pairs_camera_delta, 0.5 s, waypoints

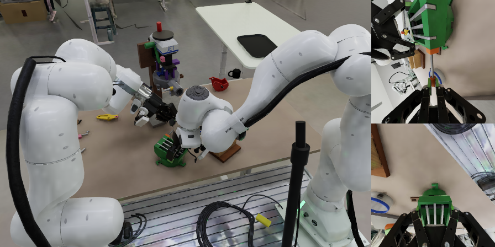R -39 123 1061, -22 63 74, -52 57 -64, 73. L -32 -5 1148, 77 59 26, -53 35 77, 15. Camera 834, 0 -75 -66

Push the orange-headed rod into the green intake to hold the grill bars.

R: rotation rx=+0.0 ry=+0.1 rz=+0.0 grip=-40 | L: position x=-6 y=+6 z=-6 rotation rx=+0.0 ry=+0.0 rz=+0.2 grip=-15
